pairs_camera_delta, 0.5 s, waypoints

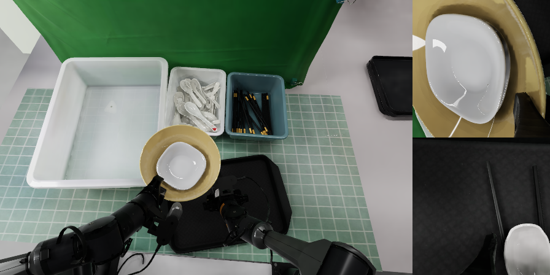R 53 198 812, -12 -7 99, 98 -17 11, 62. L -119 146 615, 24 -13 96, -43 88 22, 5. Camera 845, 2 -44 -90

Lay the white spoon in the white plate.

R: position x=+0 y=+5 z=+4 rotation rx=-0.5 ry=+1.1 rz=-0.8 grip=+1 | L: position x=+6 y=-8 z=-7 rotation rx=+1.0 ry=+1.8 rz=-0.7 grip=-5
